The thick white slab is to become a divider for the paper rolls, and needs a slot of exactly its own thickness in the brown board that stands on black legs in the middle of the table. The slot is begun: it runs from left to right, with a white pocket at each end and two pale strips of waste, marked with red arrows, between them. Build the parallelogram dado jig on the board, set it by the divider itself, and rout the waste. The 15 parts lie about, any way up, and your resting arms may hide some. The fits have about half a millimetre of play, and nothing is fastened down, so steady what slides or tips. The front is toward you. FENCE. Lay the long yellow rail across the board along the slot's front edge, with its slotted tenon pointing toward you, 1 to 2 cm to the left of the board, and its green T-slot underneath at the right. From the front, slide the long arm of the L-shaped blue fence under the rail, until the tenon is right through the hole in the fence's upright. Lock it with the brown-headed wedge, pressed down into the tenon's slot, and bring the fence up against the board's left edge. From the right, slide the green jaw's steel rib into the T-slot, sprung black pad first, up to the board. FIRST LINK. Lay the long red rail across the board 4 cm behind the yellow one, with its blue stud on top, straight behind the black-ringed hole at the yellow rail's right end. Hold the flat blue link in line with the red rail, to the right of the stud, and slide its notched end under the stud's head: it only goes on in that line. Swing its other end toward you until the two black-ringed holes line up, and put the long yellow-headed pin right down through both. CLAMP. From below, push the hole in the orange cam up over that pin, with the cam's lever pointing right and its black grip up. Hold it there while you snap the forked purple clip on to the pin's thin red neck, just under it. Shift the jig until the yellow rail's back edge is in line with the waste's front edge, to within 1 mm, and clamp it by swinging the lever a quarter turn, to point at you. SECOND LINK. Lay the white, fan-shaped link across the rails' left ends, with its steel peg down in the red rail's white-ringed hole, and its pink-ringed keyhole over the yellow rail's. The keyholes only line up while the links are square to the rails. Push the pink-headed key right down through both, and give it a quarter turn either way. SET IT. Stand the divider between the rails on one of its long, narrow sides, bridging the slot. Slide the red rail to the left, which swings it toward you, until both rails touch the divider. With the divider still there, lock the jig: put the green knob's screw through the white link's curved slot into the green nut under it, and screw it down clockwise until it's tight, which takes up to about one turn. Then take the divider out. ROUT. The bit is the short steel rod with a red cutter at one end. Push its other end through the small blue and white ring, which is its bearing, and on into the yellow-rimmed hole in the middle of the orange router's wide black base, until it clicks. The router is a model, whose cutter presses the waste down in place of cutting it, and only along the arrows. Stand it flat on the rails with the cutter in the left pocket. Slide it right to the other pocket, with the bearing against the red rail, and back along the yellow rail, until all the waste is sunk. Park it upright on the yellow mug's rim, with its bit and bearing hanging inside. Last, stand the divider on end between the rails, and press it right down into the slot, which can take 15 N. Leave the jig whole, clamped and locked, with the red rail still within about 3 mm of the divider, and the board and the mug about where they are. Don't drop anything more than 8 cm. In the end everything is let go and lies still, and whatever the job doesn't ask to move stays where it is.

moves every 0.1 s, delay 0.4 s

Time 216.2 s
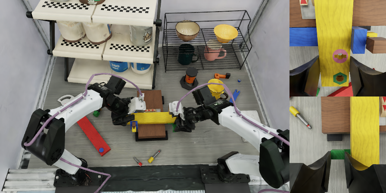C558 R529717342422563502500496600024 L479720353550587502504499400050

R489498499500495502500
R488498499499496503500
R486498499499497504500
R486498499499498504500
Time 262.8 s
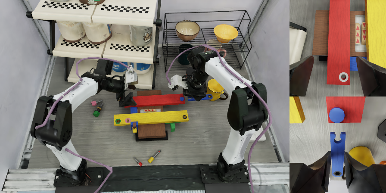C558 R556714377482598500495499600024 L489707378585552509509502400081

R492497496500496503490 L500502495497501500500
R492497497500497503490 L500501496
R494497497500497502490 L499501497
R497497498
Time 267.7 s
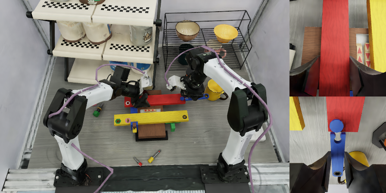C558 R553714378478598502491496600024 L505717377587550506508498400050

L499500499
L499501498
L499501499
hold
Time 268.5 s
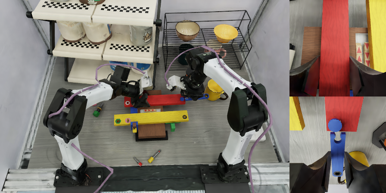C558 R553714378478598502491496600024 L505717377586550506507498400050

L496512497496498503490
L496512496496498503490
L495513496496498503490
L495513496496498503490
L495513496496498503490
L495513496496498503490
L495513496496498503490
L495513496496498503490
L495513496496498503490
L495513496496498503490
L496512496496498503490
L495512496496498503490
L495513496496498503490
L496512496497498503490
L496513496496498503490
L495512496496498503490
L495513496496498503490
R499502497499502500490 L496512496497498503490
R499503495499503500490 L496513496496498503490
R499503494499503500490 L495513496496498503490
R499505495 L495513496496498503490
R498505497 L496512496496498503490
R497503499 L496512496496498503490
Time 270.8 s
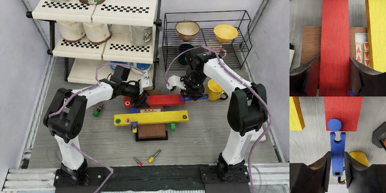C558 R553714378478598502492496600024 L505718377586551505507498400050

R497501500 L495513496496498503490
R497499501 L495513496496498503490
R497499501 L496512496496498503490
R497499501 L496512496496498503490
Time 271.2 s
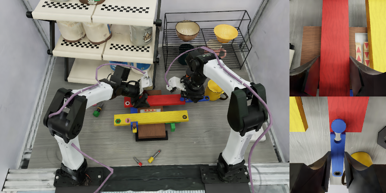C558 R554716376479598500494499600024 L505718377586551505507498400050

R497499501 L495512496496498503490
R497498501 L495513496496498503490
R497497501 L495512496496498503490
R497497501 L496513496496498503490
R497497501 L496512496496498503490
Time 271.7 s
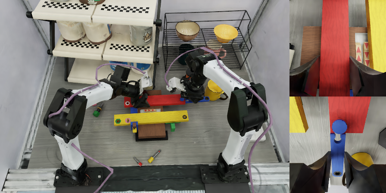C558 R554716376479598500494499600024 L505718377586551505507498400050

R497498501 L495512496496498503490
R497499501 L495512496497498503490
R497499501 L495512496496498503490
R497499501 L495513496496498503490
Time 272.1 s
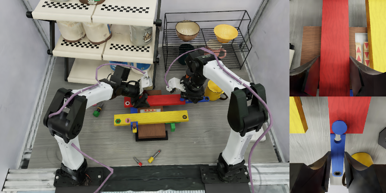C558 R554716376480598501494498600024 L505718377586551505507498400050

R498500501 L496513496496498503490
R498500501 L496512496496498503490
R498499501 L495512496497498503490
R498499501 L495512496496498503490
R498500501 L495513496496498503490
R498500501 L495513496496498503490
R498499501 L495512496496498503490
R498497501500500502490 L495513496496498503490
R498495501 L495512496496498503490
R496495502 L496512496496498503490
R493495502500500503490 L496513496496498503490
R493497502500500503490 L495512496496498503490
R493498502500500503490 L495512496496498503490
R493498502 L495513496496498503490
R493498502500500503490 L496512496496498503490
R493498502 L495512496496498503490
R493498502500500503490 L495512496496498503490
R493498502 L495512496496498503490
R493498502 L496512496496498503490
R494498502 L496512496497498503490
R494499502 L496512496497498503490
R494500501 L496512496496498503490
R494501501 L495512496496498503490
R494501501 L495513496496498503490
R494501501 L496512496497498503490
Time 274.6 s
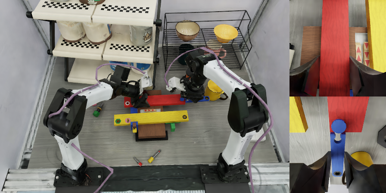C558 R554715376480598501495498600024 L505718377586551505507498400050

R494501501 L496512496497498503490
R495501501 L496512496497498503490
R495501501 L496513496496498503490
R495501501 L496512496497498503490
R495501501 L496513496497498503490
R495501501 L496512496497498503490
R497500501 L496513496497498503490
R499498501 L496513496497498503490
R498498501 L496512496497498503490
R497496501 L496513496497498503490
R495497501 L496513496497498504490
R495498500 L496513496497498504490
R501501499 L496513496497498503490
R502501499 L496513496497498503490
R502501499 L496513496497498503490
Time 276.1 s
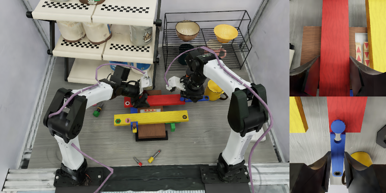C558 R552714376478597501495497600023 L505718377586550505507498400050

L496512496497498503490
L496513496497498504490
L496513496497498504490
L496513496497498503490
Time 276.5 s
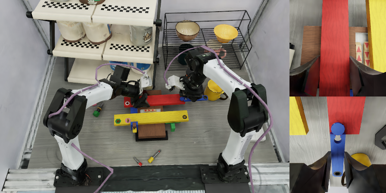C558 R552714376476597501495497600024 L505718377586550505507498400050

L496513496497498503490
L496513496497498504490
L496512496497498504490
L496512496497498504490
L496512496497498503490
L496512496497498503490
R501503500499498499490 L496512496497498503490
R501504500 L496512496497498504490
R501505500 L496513496497498504490
R500507500 L496513496497498504490
R499507500 L496512496497498503490
R498507500 L496512496497498503490
R496507499 L496512496497498504490
R493507499500498501490 L496512496496498504490
R490507499 L496512496496498504490
R488507499 L496512496497498503490
R488507499 L497512496497498503490
R488507499 L497512497497498503490
R488507499499498502490 L496513496496498504490
R488507499499498503490 L496512496496498504490
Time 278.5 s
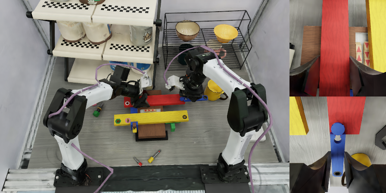C558 R552714376477597501495498600024 L505718377586550505507498400050

R488507499499498503490 L496512496497498503490
R488506499499498503490 L497512496497498503490
R488507499499498503490 L497512497497498503490
R488507499499498503490 L496513496496498504490
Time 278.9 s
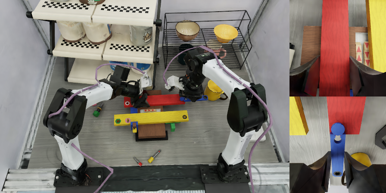C558 R552714376478598501495498600024 L505718377586550505507498400050

R488507499499498503490 L496512496496498504490
R488507499499498503490 L496512496497498503490
R488507499499498503490 L496512496497498503490
R488507499499498503490 L497512496497498503490
R488507499499498503490 L496512496496498504490
R492505500500498502490 L496513496496498504490
R496503500 L496512496497498503490
R498502500500498501490 L497512497497498503490
R501501500 L497512496497498503490
R502500501500499500490 L496513496496498504490
R502501501 L496512496496498504490
R502502501500498501490 L496512496496498504490
R502503501 L497512496497498503490
R502504501 L497512497497498503490
R502506500 L497511497497498503490
R502507500 L496512496497498503490
R502507500 L496512496497498503490
R502507500 L496512496497498503490
R502507500 L496512496496498504490
R502507500 L496512496496498504490
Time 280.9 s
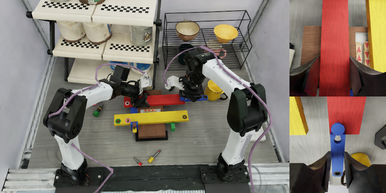C558 R552714377478598501494497600024 L505718377586550505507498400050

R502506500 L496512496496498503490
R502507500 L497512497497498503490
R502507500 L497512497497498503490
R502507500 L497512496497498503490
R502507500 L496512496497498503490
R502507500 L496512496496498504490
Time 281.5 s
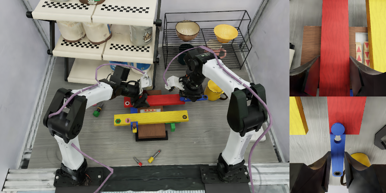C558 R552714377478598501494497600024 L505718377586550505507498400050

R502506500 L496512496496498504490
R502507500 L496512496496498503490
R502507500 L497512497497498503490
R504504500 L497512497497498503490
R505501500 L497512496497498503490
R506502500 L496512496497498503490
R506502500 L496512496496498504490
R506504499 L496512496496498504490
R506506499 L496512496497498504490
R506506499 L497512497497498503490
R506506499 L497512497497498503490
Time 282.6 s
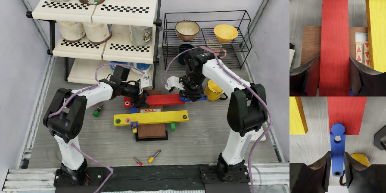C558 R552714377477597501492497600023 L505718377586550505507498400050

R506505499 L497512497497498503490
R506505499 L496512496497498503490
R506505499 L496512496497498504490
R506504499 L496512496496498504490
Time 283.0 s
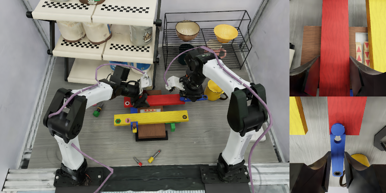C558 R552715377477597501492497600023 L505718377586550505507498400050

R508503499 L496512496496498504490
R515501499499502494490 L497512497497499503490
R517501499500502492490 L497512496497499503490
R515501498500501492490 L497512496497499503490
R515501498499501493490 L497512496497499503490
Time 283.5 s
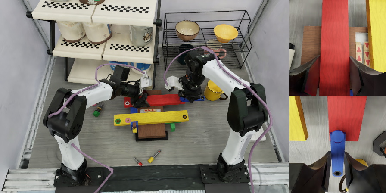C558 R549716377471596501492497600023 L505718377586550506508498400050

R515501498499501493490 L497512496497499503490
R514501498499501493490 L497512496497499503490
R513501498499501494490 L497512496497499503490
R511501498499501494490 L497511496497499503490
R511500499500501495490 L497512496497499503490
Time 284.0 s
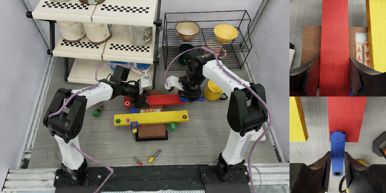C558 R549716377471596501492497600024 L505718377586550506508498400050

R509500499500501495490 L497512496497499503490
R507501499499501497490 L497512496497499503490
R503501498 L497511496497499503490
R501501498 L497512496497499503490
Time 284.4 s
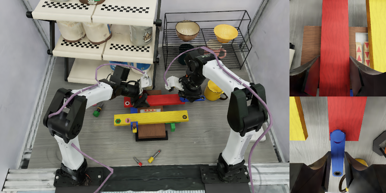C558 R550716377472596501492497600024 L505718377586550506508498400050

R501501498 L497512497497499503490
L497512496497499503490
L497512496497499503490
L497512496497499503490
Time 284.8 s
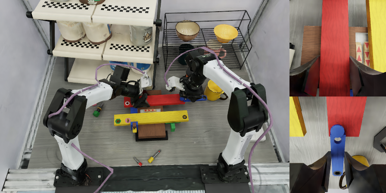C558 R552716377475597502493496600024 L505718377586550506508498400050

L497512496497499503490
L497512496497499503490
L497512496497499503490
L497512496497499503490
L497512496497499503490
L497512496497499503490
R498501499 L497512496497499503490
R496501499 L497512496497499503490
R495501499 L497512496497499503490
R492501499 L497512496497499503490
R490501499 L497512496497499503490
R487501499 L497512496497499503490
R485501499 L497512496497499503490
R486501500 L497512496497499503490
R483501499 L497512496497499503490
R480501500 L497512496497499503490
R480502500 L497512496497499503490
R479502500500500503490 L497511497497499503490
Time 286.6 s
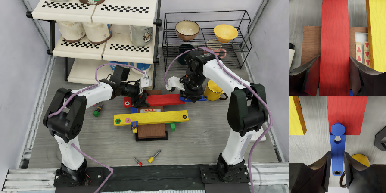C558 R552716377477597501493497600024 L505718377586550506508498400050

R478502500500500504490 L497512496497499503490
R478502500500500505490 L497512496497499503490
R478503500500499506490 L497512497497499503490
R478503500500499506490 L497512497497499503490
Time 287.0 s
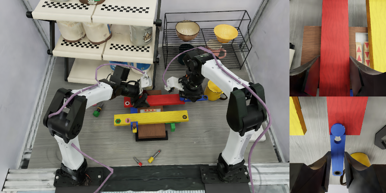C558 R552715377480598502493497600024 L505718377586550506508498400050

R478503500500499507490 L497511496497499503490
R478503500500499507490 L497512496497499503490
R479503500500499507490 L497512496497499503490
R483502500500499506490 L497512496497499503490
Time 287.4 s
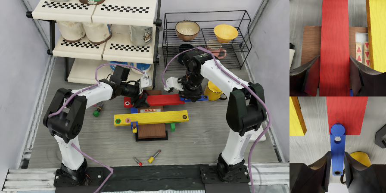C558 R552715377482598502494497600024 L505718377586550506508498400050

R487501501500499506490 L497512496497499503490
R487500500500499506490 L497512497497498503490
R488500500499499506490 L497512497497498503490
R490500500499499505490 L497512496497499503490
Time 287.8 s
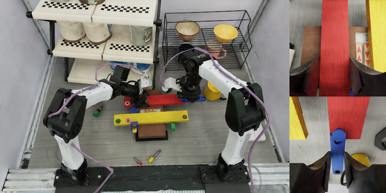C558 R550716376482598502494497600024 L505718377586550506507498400050

R494500500499499503490 L496512496497499504490
R496500500 L496512496497499504490
R497500500 L497512496497498503490
R497500500 L497511497497498503490
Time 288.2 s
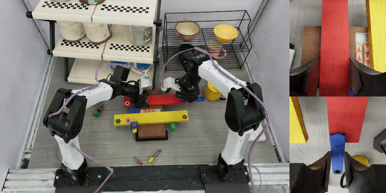C558 R548716377479598502494497600024 L505718377586550506507498400050

R497500500 L497512497497499503490
R497500500 L496512496497499504490
R497500500 L497512496497499503490
R497500500 L497512497497498503490
R497500500 L497512496497499503490
R497500500 L497512496497499503490
R497500500 L496512496497499504490
R496499500 L497512497497498503490
R494499500500500500490 L497512497497498503490
R493499500 L497512497497498503490
R491498500500500499490 L496512496497499504490
R491498500 L496512496497499504490
R491499500 L496512496497499504490
R493499500 L497512496497498503490
R494499500 L497512496497498503490
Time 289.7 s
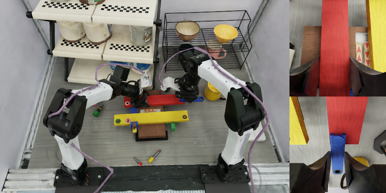C558 R547716376479598501494497600024 L505718377586550506507498400050

R494499500 L497512497497499503490
R494499500 L496512496497498504490
R494499500 L496512496497498504490
R494499500 L497512497497498503490
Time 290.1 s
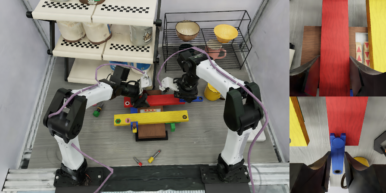C558 R547716376480598501495498600024 L505718377586550506507498400050

R493499500 L497512496497499503490
R494499500 L497512496497499503490
R494499500 L497512496497499504490
R494499500 L497512496497498503490
R494499500 L497512497497498503490
R494499500 L497512497497498503490
R493499500 L496512496497499504490
R495499499500503499490 L496512496496499504490
R496499498500507497490 L496512496497499504490
R498499497500511496490 L497512496497498503490
R499499497500514495490 L497512497497498503490
R499498496500519497490 L497512497497498503490
R499496495500523498490 L496512496497499504490
R498497494500527499490 L496512496496499504490
